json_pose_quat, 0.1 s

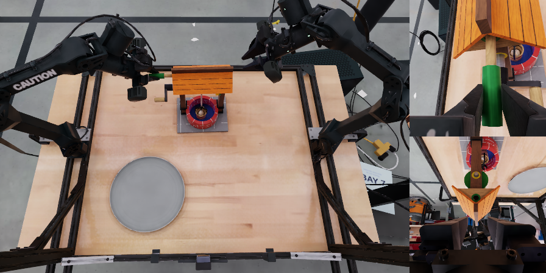R 168 -135 314, -2 77 -64, -100 -3 0, 32. L 162 142 257, 24 -62 -74, -96 -2 -29, 16. Camera -304 6 933, 36 -2 -93, -2 -100 2
{"right": {"position": [0.168, -0.135, 0.314], "rotation": [0.293, -0.650, 0.631, 0.304], "gripper": 0.032}, "left": {"position": [0.162, 0.142, 0.257], "rotation": [0.131, 0.633, -0.686, 0.334], "gripper": 0.016}}

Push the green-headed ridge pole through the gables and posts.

{"right": {"rotation": [0.293, -0.651, 0.631, 0.303]}, "left": {"position": [0.163, 0.135, 0.258], "rotation": [0.132, 0.633, -0.685, 0.336], "gripper": 0.000}}
